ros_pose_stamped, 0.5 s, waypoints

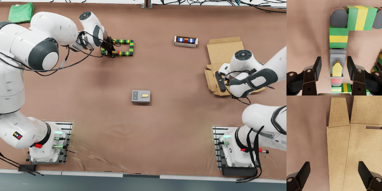R 284 -533 39, -12 -25 -96, 98 13 -16, 88. L 553 209 22, 0 -25 -97, 100 -2 1, 50. Camera -142 -15 1094, 35 1 -94, 2 -100 -1
right_pose: {position: {x: 0.2845, y: -0.5325, z: 0.0385}, orientation: {x: 0.645, y: 0.752, z: -0.134, w: 0.033}}
right_gripper: {position: 0.0876}
left_pose: {position: {x: 0.5526, y: 0.2088, z: 0.0224}, orientation: {x: 0.708, y: 0.695, z: -0.086, w: 0.090}}
left_gripper: {position: 0.0500}

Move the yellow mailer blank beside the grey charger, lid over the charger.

right_pose: {position: {x: 0.2884, y: -0.5284, z: 0.0245}, orientation: {x: 0.651, y: 0.748, z: -0.124, w: 0.033}}
right_gripper: {position: 0.0878}
left_pose: {position: {x: 0.5566, y: 0.2069, z: 0.0524}, orientation: {x: 0.706, y: 0.696, z: -0.090, w: 0.090}}
left_gripper: {position: 0.0501}
